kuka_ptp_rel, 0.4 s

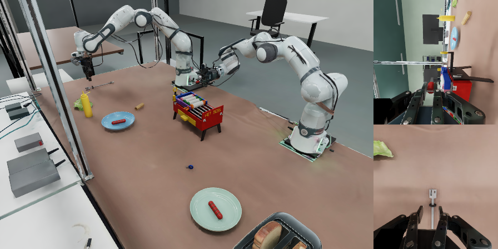R joints -33 44 -1 -81 2 127 -36, 617 -932 89, 3 0 -100, 3 -100 0, 38. L joints -96 59 -6 -71 81 74 -42, 169 -155 203, 99 13 0, 0 -3 -100, 15. Camera 1126 908 806, -53 -65 -55, -78 63 0

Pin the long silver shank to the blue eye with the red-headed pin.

R: GRIP(37.1)
L: PTP_REL {A1 0.37, A2 2.25, A3 0.89, A4 1.09, A5 -0.11, A6 1.30, A7 -0.93}
L: GRIP(0.0)
